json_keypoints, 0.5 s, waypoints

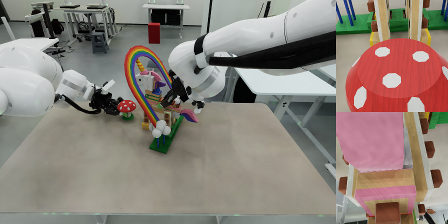R 561 17 139, 21 59 -78, -94 34 0, 32. L 626 186 33, -34 -89 -32, -94 35 1, 29. Camera -69 1 584, 79 -2 -61, -1 -100 2
{"right": {"points": [535.5, -54.5, 231.6, 585.8, 7.8, 138.5, 536.7, 25.6, 138.5]}, "left": {"points": [666.6, 292.6, 71.5, 603.4, 195.0, 33.0, 649.3, 177.7, 32.8]}}

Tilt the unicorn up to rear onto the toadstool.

{"right": {"points": [524.3, -81.6, 219.2, 567.3, 4.6, 146.9, 548.1, 11.7, 146.9]}, "left": {"points": [666.6, 292.7, 71.2, 616.9, 190.0, 32.7, 635.6, 183.0, 32.6]}}
